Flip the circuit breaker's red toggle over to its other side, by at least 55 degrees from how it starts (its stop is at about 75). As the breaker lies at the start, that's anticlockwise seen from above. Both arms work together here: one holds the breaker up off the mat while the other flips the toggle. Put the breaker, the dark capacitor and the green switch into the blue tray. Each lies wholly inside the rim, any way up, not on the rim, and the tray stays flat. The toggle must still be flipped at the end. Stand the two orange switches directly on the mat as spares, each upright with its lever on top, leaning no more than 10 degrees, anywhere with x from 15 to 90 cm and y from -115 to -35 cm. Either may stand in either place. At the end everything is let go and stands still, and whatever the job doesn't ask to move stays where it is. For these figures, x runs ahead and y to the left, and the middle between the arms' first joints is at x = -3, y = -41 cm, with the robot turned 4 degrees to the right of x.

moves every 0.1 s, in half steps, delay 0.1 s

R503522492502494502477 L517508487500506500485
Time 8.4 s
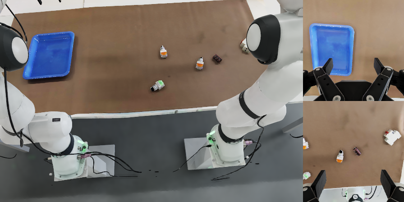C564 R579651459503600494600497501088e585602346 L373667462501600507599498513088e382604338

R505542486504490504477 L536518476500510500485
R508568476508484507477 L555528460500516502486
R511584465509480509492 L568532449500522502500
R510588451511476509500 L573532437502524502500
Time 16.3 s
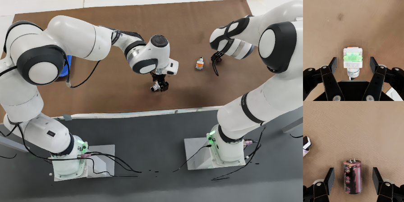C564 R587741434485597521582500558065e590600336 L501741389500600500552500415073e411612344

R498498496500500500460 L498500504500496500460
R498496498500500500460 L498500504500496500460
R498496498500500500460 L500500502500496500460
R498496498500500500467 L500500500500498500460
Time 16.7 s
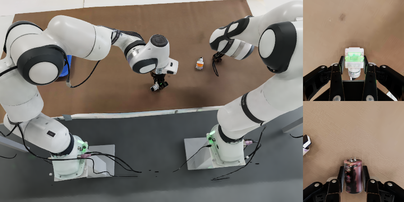C564 R587741434485597521582500558030e590600336 L501741389500600500554500416038e411612344

R498496498500500500471 L500500498500500500462
R498496498500500500471 L500500498500500500462
R498496498500500500471 L500500498500500500462
R498496498
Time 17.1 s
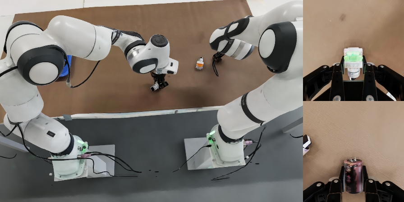C564 R587741434485597521582500558029e590600336 L501741389500600500554500416038e411612344

R498496498
R498496498
R498496500
R500478500 L498480500
R500460500 L498460500
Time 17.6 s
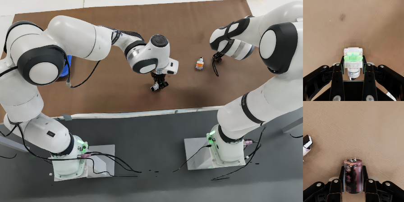C564 R586740434485597521581499559029e591600334 L501741389500600500554500416038e411612343

R500434498 L498432500
R504414496 L494406498
R506428496 L491418491
R508452499 L487438489
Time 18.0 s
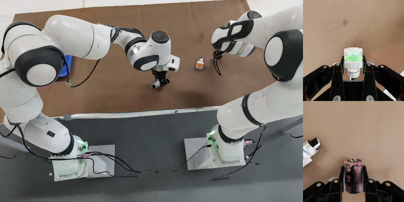C564 R585731434485597522581499559029e592600327 L503733391501600502556501417038e410610341

R508478499 L485466487496504502490
R508498499 L485484487494504502490
R508506499 L485492487494506502490
R508508499 L487492487494506502490
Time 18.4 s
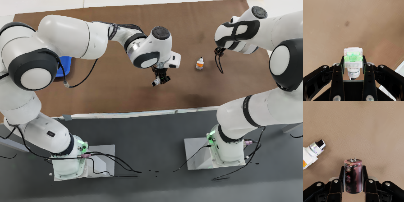C564 R585727434485596522581500559029e593600322 L502730390500600501555501417038e409609339

R508506501 L489492491496504502490
R508506503 L490490493
R506504504 L492492497
R504504506 L494494498
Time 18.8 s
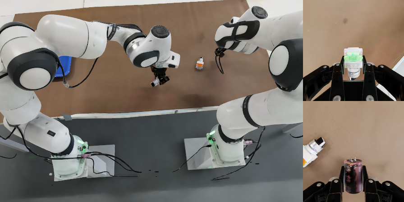C564 R586728433485597521582500558029e593600322 L501729389500600500554500416038e408609338

R501502508 L496496498
R499502508
R499502508
R500502506
